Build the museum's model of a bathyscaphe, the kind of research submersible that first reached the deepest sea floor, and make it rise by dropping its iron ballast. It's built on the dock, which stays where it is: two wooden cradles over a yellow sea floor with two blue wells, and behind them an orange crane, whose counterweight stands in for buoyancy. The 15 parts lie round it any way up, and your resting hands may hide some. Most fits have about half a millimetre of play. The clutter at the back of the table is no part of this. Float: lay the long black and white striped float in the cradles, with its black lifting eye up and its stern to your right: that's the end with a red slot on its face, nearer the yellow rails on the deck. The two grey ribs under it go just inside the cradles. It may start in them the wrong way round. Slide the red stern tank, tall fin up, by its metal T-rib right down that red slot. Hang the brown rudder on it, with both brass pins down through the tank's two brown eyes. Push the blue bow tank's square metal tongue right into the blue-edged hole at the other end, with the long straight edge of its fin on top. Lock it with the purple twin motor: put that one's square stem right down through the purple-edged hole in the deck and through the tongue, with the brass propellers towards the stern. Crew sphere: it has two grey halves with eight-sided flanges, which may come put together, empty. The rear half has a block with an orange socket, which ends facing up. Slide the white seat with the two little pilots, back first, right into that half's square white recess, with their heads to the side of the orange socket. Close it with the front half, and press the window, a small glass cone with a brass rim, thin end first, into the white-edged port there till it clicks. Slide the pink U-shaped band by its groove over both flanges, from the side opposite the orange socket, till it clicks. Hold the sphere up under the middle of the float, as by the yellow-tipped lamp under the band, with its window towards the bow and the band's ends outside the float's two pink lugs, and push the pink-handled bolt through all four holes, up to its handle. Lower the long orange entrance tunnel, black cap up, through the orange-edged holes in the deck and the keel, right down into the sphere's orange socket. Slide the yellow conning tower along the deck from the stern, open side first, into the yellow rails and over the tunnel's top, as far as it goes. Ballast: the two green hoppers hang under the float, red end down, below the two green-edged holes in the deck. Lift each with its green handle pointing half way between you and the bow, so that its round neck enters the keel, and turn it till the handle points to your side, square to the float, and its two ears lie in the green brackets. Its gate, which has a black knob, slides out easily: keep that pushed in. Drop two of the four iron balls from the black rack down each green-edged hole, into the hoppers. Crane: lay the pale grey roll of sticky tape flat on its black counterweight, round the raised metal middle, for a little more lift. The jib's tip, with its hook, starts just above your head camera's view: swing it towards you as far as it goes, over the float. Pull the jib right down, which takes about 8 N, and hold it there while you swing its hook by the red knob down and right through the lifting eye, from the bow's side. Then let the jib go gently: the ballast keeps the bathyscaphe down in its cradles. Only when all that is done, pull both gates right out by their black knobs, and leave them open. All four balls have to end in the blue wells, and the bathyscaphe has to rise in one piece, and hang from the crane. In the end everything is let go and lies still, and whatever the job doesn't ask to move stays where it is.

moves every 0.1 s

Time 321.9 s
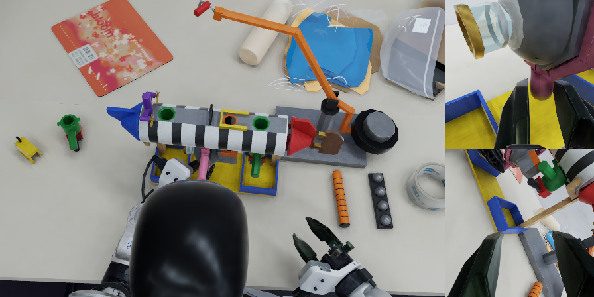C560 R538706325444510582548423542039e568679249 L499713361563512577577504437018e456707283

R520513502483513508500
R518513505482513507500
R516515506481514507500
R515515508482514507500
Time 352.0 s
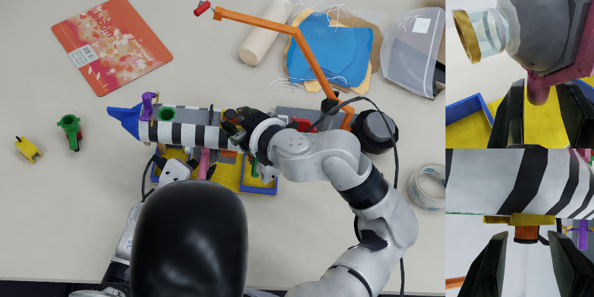C560 R508668362446547570421501438032e563666311 L499712362563511577577504437024e456707283

L499502499
L500502499
L499502500500500500507
L499502500500500500508
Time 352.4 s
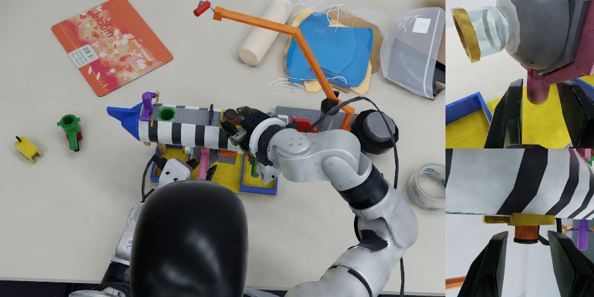C560 R508668362446547570421501438032e563666311 L499712361563511577577504436029e456707283

hold
hold
hold
hold
L500501500500500500513
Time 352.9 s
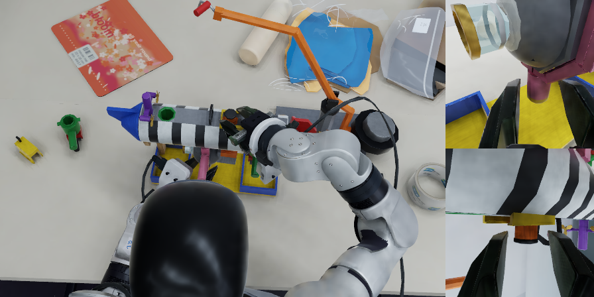C560 R508668362446547570421501438032e563666311 L499712361563511577577504436035e456707283

L500500500500500500513
L500500500500500500507
hold
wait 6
R507495488 L492499489
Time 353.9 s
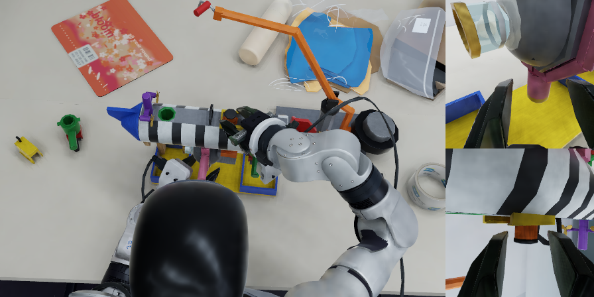C560 R508668362446547570421501439032e564665310 L499713361563511577577504436044e455707282

R514489477 L483497478
R512491479 L486495482
R504496483494498504500 L483492484502497498500
R501501486490499508500 L477494481501495497500
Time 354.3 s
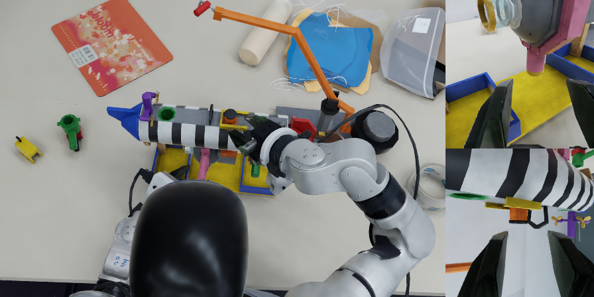C560 R511665355444548568422497438032e568663307 L492713354561512578579503438044e452706274

R502502487488500509500 L471495477501494497500
R501502488488501510500 L469492481503491496500
R499503487487501511500 L466493483503488495500
R499504488487501511500 L465494484503487494500
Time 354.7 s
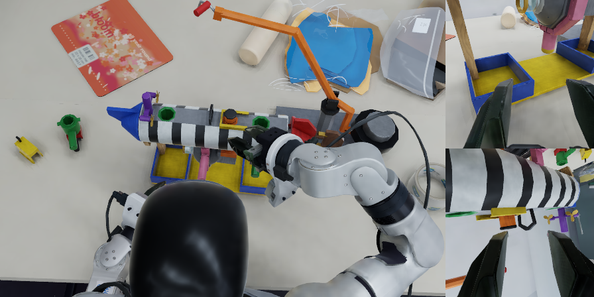C560 R511666351439550561423479440032e570664304 L481713346552509585585500447044e450704262

R499503488488501510500 L463494485502487494500
R500503489488501510500 L461494486501487494500
R500503488488501510500 L460494486500486494500
R501502489488502511500 L459493488499487494500
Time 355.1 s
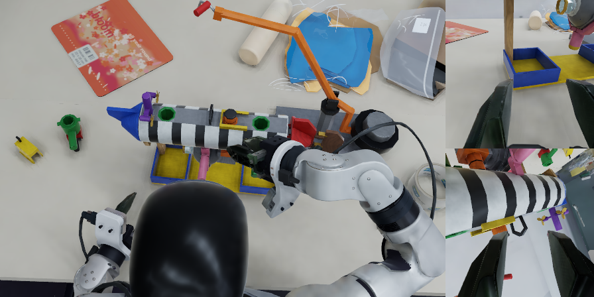C560 R511667347433550555426461445032e572665301 L468712341538507592592493462044e451701254

R501501489488502510500 L458492489497487495500
R501501490488502510500 L457492490496487495500
R501501490487502511500 L457491493494487497500
R502501490487503511500 L457489495493486498500
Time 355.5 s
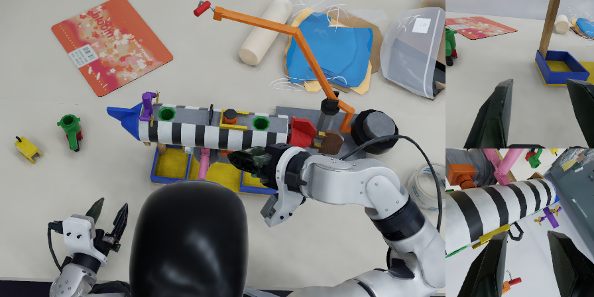C560 R511668343428548550431445454032e573667297 L454708339524509597596487477044e449698250

R502500491488503510500 L460488497492487499500
R503500491487503511500 L460487499490486499500
R504501491485503513500 L459486502489484501500
R504500493488502510500 L470490501491488501500
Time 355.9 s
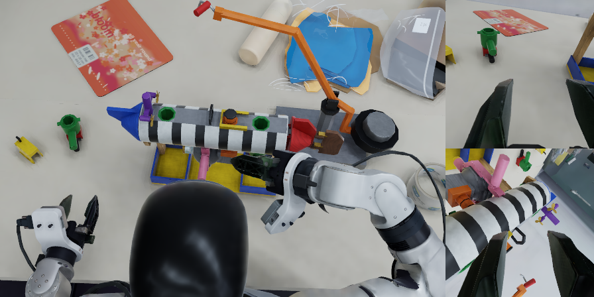C560 R511668340424545546438430466032e575668293 L441703339508520598599485495044e443696250

R504499493487502510500 L471492503492486501500
R505499492485503512500 L468492505491483502500
R507501491482504515500 L465493508490480502500
R507499492482505515500 L466496508490479502500
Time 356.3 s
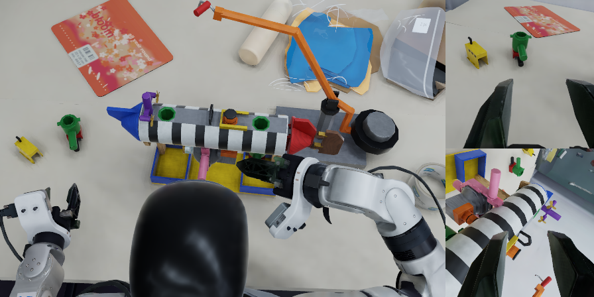C560 R513669337419542542448416483032e576670289 L431700343489528595598487515044e439696256

R508498492483505515500 L467502509490478502500
R508499493483505515500 L469505510490478502500
R510500494482505515500 L469511513490478501500
R510500494482504516500 L471515514490478500500
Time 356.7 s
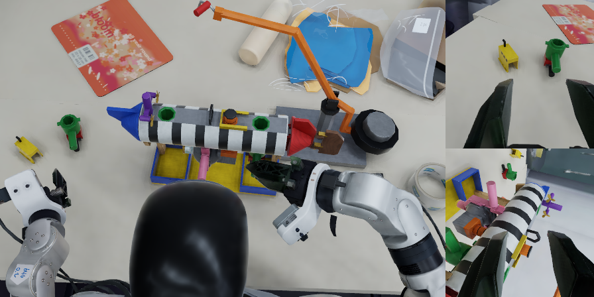C560 R516669334415535539464407504032e577672283 L422700349466536587591490540044e437699268

R512500495482505516500 L472519517490478500500
R512501496482505516500 L473522519490478501500e503502538
R513501497483505515500 L474526522490478501500
R513501497483505514500 L476527525491479501500
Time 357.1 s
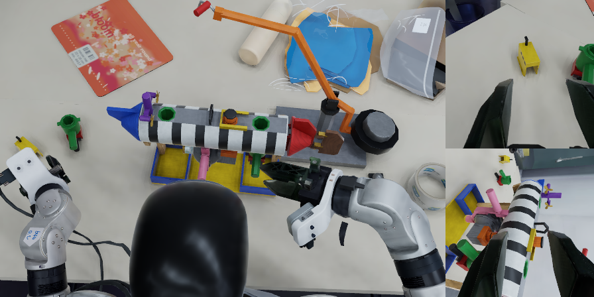C560 R520670333412527539482405525032e577675278 L415706359447544572578493562044e439701283

R510501498488503510500 L481520517493484502500
R509502498489503510500 L483522517493486502500
R510503497489503510500 L483522521494486502500
R510503497488503510500 L484522525494486501500
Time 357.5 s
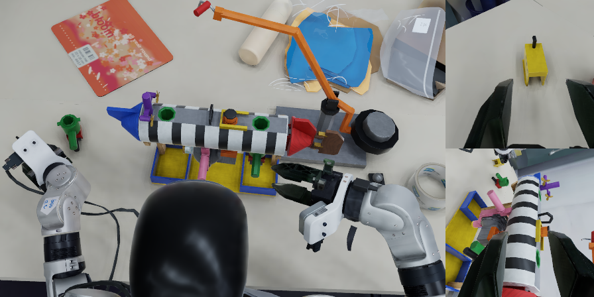C560 R523670332411522540494407537032e577676274 L411712366437548561568497573044e443699293

R512503498486504512500 L488516513495490502500
R515504498484505514500 L493508503497495502500
R518506497483505516500 L497501499
R518505497483505516500 L498497501
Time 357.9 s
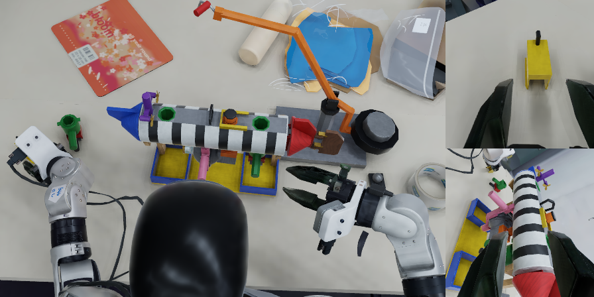C560 R528672331411515542510415552032e576677270 L409716370432550554562501578044e445698299

R519505498483505516500 L498497501
R520505498483506516500 L498497501
R521506498484506517500 L499497501
R522507497484506517500 L499497501
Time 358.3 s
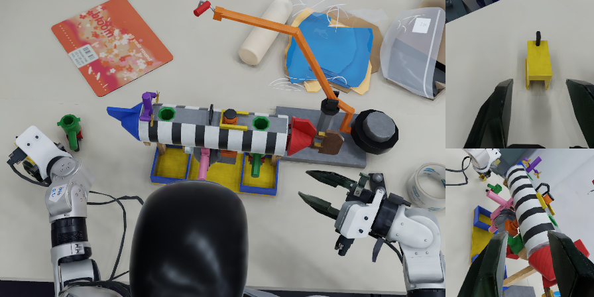C560 R535674330412505548532433567032e575678265 L409716370432549554562501578044e445698299

R523507497485506518500 L499498500
R523507497485506518500
R524507497485506518500
R525508496485506518500
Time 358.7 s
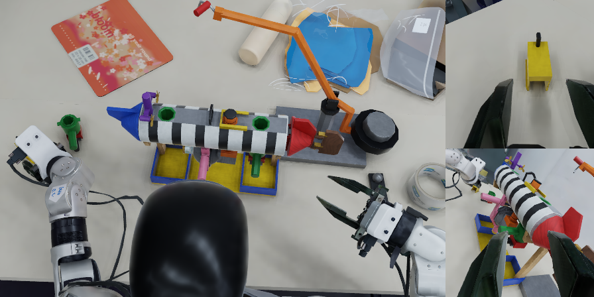C560 R543676329416495554550453573032e574679261 L409716370431549554562501578044e445698299

R526508496485507519500
R527508496486507519500
R526507495488507518500
R523506495490507515500
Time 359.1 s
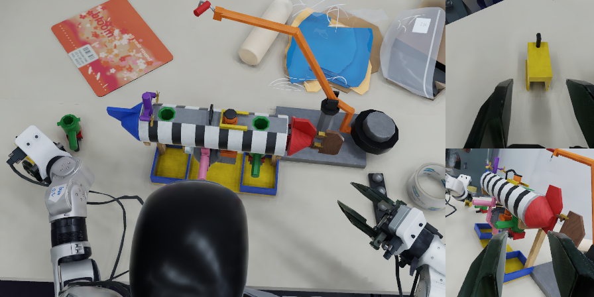C560 R551677328422487561562475574032e572680258 L409716370431549554562501578044e445698299

R519505496491506513500
R516504496493504510500
R513504496495503508500
R512504496496503507500
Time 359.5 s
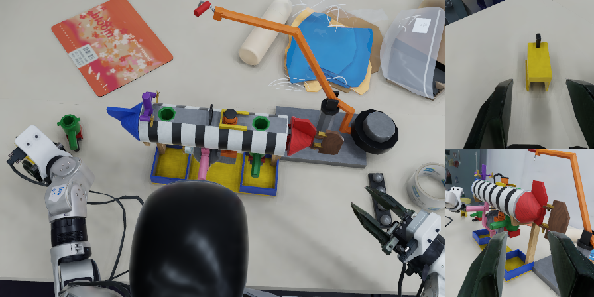C560 R557678328428481567569490571032e571680257 L409716370431549554562501578044e445698299

R510504496496503506500
R510504496496503506500
R509503496496503505500
R508503497496502505500
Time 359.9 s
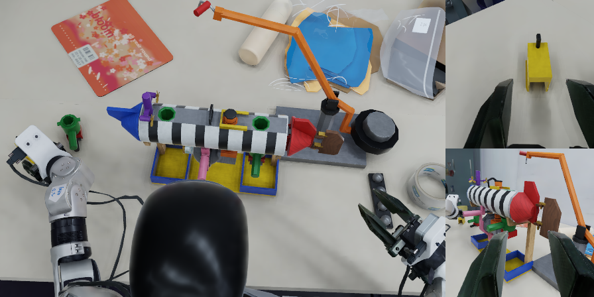C560 R560679327432478570572497569032e571680256 L409716370431549554562501578044e445698299

R505503497497501503500
R503503497
R502502497
R501502498
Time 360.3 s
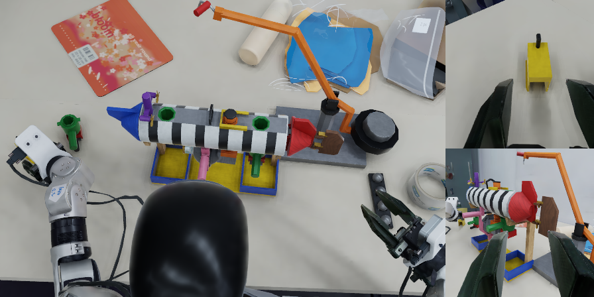C560 R560679327433477570572499569032e571680256 L409716370431549554562501578044e445698299

R501502498
R501502498
hold
hold
hold
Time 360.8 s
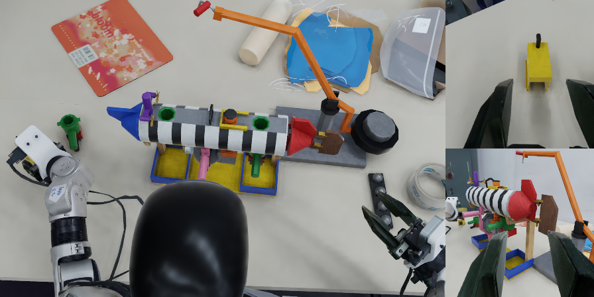C560 R561679326433478571573500569032e571680255 L409716370431549554562501578044e445697299

hold
L495503504
L490507508499500499500
L486510511
L487511510
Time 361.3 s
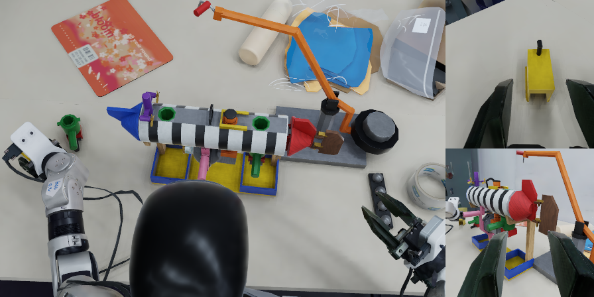C560 R561679326433478571573500569032e571680255 L406717372432550553562501578044e444696301

L491509507
L493507506
L493505506499501500500
L493505506
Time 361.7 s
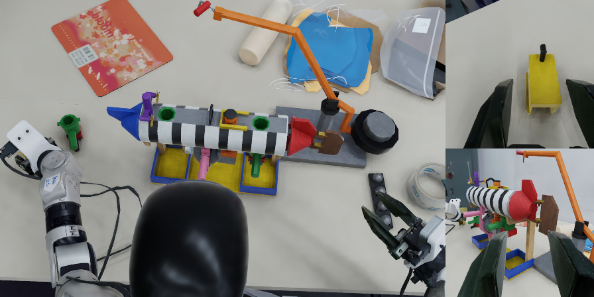C560 R561679326433478571573500569032e571680255 L402720375432551553562502578044e443693304

L496504503
L497504503
L496502505
L495503506
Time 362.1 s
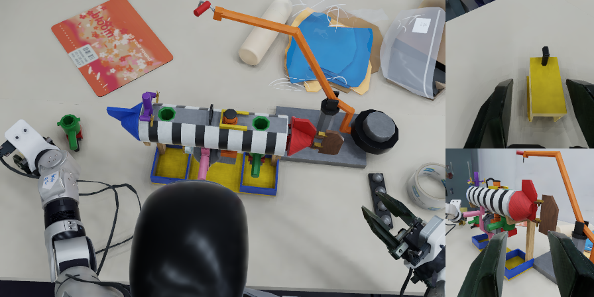C560 R561679326433478571573500569032e571680255 L401721375432551553562502578044e443691306

L495504505
L497503502
hold
L501499502
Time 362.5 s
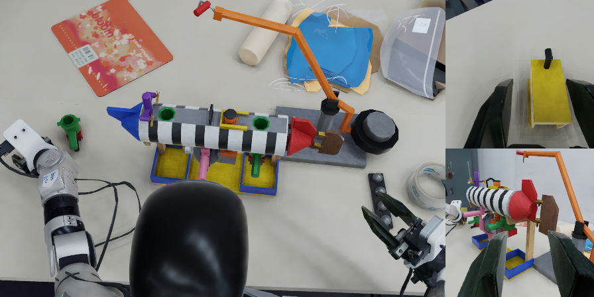C560 R561679326433478571573500569032e571680255 L400722376432551553562502578044e443690307

L501499502
L501499502
L501499502
hold
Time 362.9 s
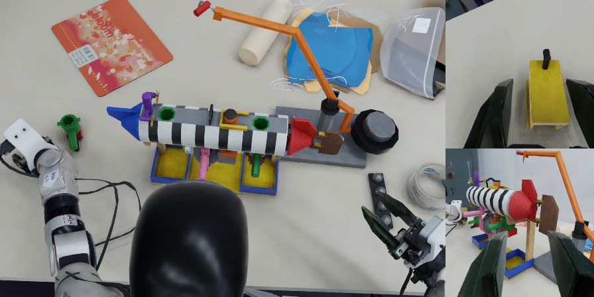C560 R561679326433478571573500569032e571680255 L400722377432551553562502578044e443690308

hold
hold
hold
L500500500500500500494
L500500500500500500494
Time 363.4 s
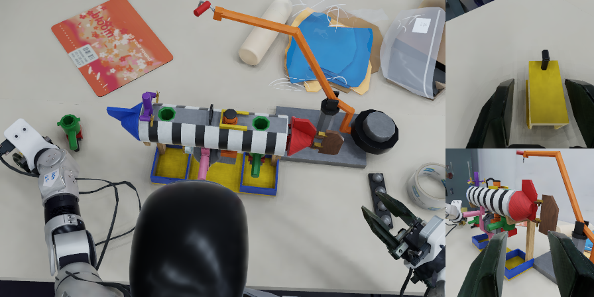C560 R561679326433478571573500569032e571680255 L400722377432551553562502578042e443689308

L500500500500500500488
L500500500500500500488
L500500500500500500488
L500500500500500500488
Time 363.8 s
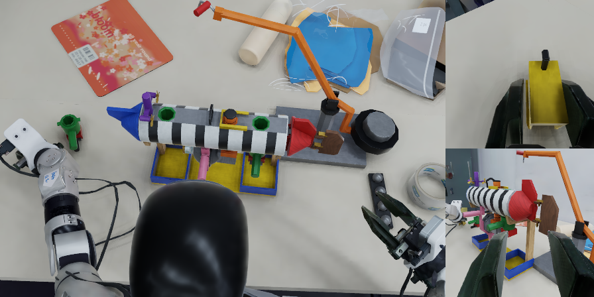C560 R561679326433478571573500569032e571680255 L400722377432551553562502578024e443689308

L500500500500500500488
L500500500500500500488
L500500499500500500494
L500500500500500500494
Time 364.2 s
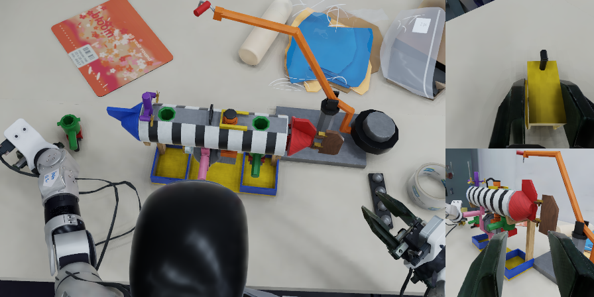C560 R561679326433478571573500569032e571680255 L400722377432551553562502578023e443689308

L500500500500500500494
L500501499500500500504
hold
hold
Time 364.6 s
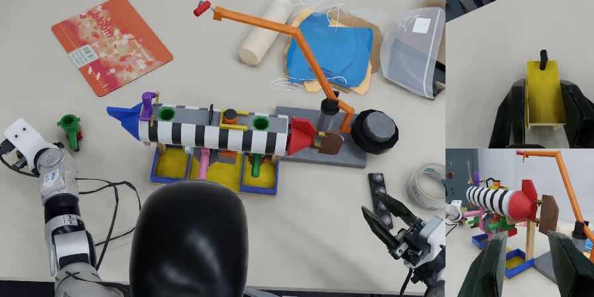C560 R561679326433478571573500569032e571680255 L400722377432550553563502578023e443690308

hold
hold
R492496502504501494500 L502485500
R484492505508501488500 L503470501
R485493504507500489500 L503474501
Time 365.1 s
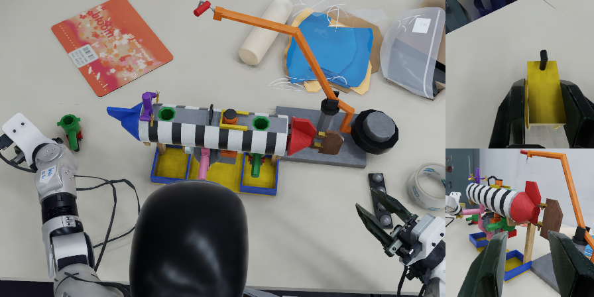C560 R557678327431480570572491568032e571680255 L401716377432550554563502578023e442690307

R487494504507500490500 L509474502502506499500
R487493505508501489500 L516472504504511498500
R485492506509501488500 L520465506505514498500
R484492505509500487500 L523463507505514498500
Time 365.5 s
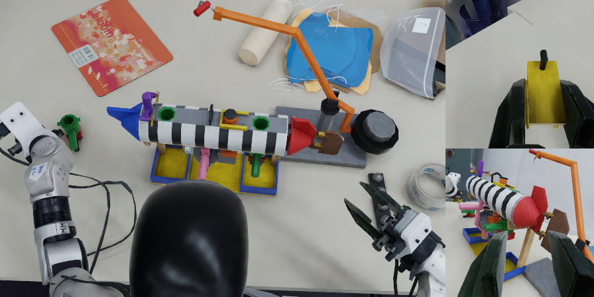C560 R553676329429483569571476567032e571680256 L406706378440548564572499569023e440690305

R484492505509500487500 L525465505505514498500
R484491505509501487500 L526466504505514498500
R490494504506501492500 L516478502503509499500
R490494504506500492500 L516478501503509499500
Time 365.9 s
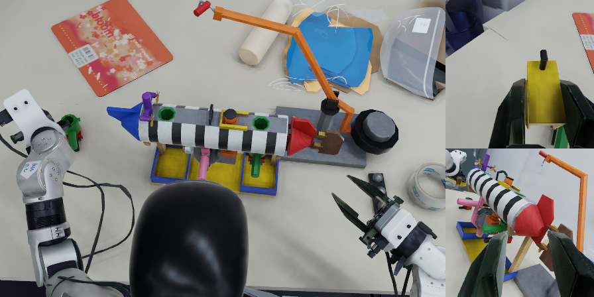C560 R548674330427486567567463564032e572680256 L413696380450546573581496558023e439690304

R488493505507500490500 L520473502504511498500
R485492505509500488500 L525465503505514498500
R490494503506501492500 L517477502504509498500
R490494504506501492500 L518479501503509498500
